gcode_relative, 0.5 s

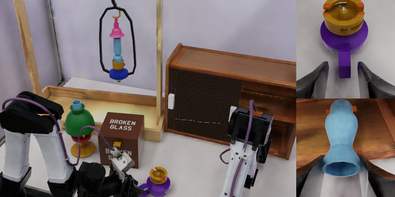R 468 -383 52, 98 -18 -11, -18 -98 -3, 43. L 149 -40 57, 75 -63 -22, -64 -76 0, 37. Camera -545 -301 884, 79 26 -55, 31 -95 0

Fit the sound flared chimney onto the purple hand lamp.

T1 G91 G1 X-26.7 Y1.0 Z3.3 A0.1 B1.6 C-0.1 S21.5
T2 G91 G1 X0.0 Y0.0 Z0.0 A0.0 B0.0 C0.0 S35.7
